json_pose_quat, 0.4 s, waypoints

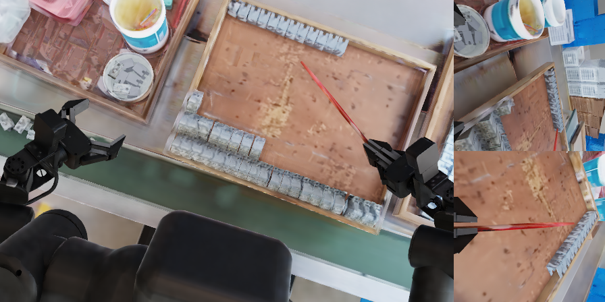R 381 -236 148, 44 66 -62, 83 -56 -2, 7. L 253 297 204, 78 -37 -50, -43 -90 0, 98. Camera 123 0 1109, 16 5 -99, 32 -95 0
{"right": {"position": [0.381, -0.236, 0.148], "rotation": [0.211, -0.796, -0.416, -0.385], "gripper": 0.007}, "left": {"position": [0.253, 0.297, 0.204], "rotation": [0.111, 0.845, -0.188, 0.488], "gripper": 0.098}}

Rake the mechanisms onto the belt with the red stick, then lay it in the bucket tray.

{"right": {"position": [0.288, -0.207, 0.176], "rotation": [0.260, -0.736, -0.500, -0.375], "gripper": 0.000}, "left": {"position": [0.211, 0.239, 0.162], "rotation": [0.239, 0.776, -0.332, 0.480], "gripper": 0.068}}
